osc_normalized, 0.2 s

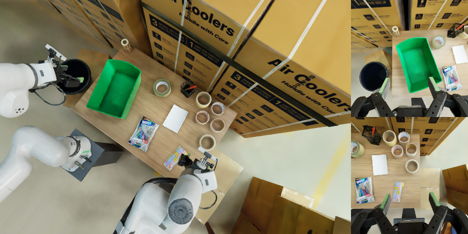R 347 -320 361, 42 -1 -91, 4 -100 3, 86. L 353 360 406, 52 0 -86, -2 -100 -1, 86. Camera 329 -215 1201, 15 10 -98, 57 -82 0

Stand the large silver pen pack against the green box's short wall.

[-0.017, 0.254, -0.210, 0.000, 0.129, -0.007, -0.40, 0.000, 0.000, 0.000, 0.000, 0.000, 0.000, -1.00]
